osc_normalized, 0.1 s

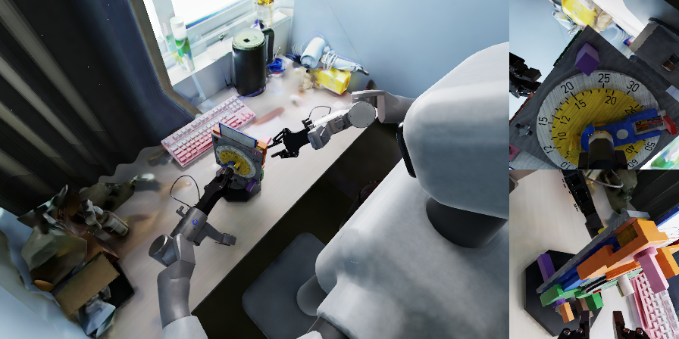R 376 -99 165, 50 73 -47, 80 -17 58, 21. L 422 47 138, 31 -95 -2, 72 25 -64, 24. Camera 91 256 798, 37 -36 -85, -69 -72 0

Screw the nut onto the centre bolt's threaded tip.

[0.000, 0.000, 0.000, 0.000, 0.000, 0.000, 0.40, 0.000, 0.000, 0.000, 0.000, 0.000, 0.000, -0.15]
